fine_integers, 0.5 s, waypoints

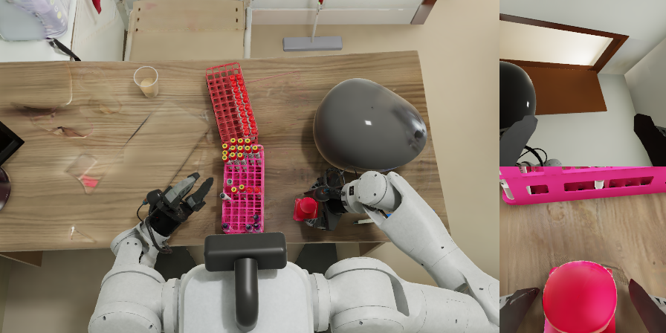R 274 -170 39, 10 56 -82, 99 -17 0, 77. L 303 95 214, 60 -71 37, -14 37 92, 81. Camera -46 -6 1268, 34 -1 -94, -3 -100 0
27357,-17023,3906,-20469,-17266,-6477,7746,30349,9482,21384,10994,4848,5026,8133

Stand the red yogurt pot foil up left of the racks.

27283,-17096,3801,-20462,-17243,-6466,5268,30336,9498,21405,11002,4848,5013,8220
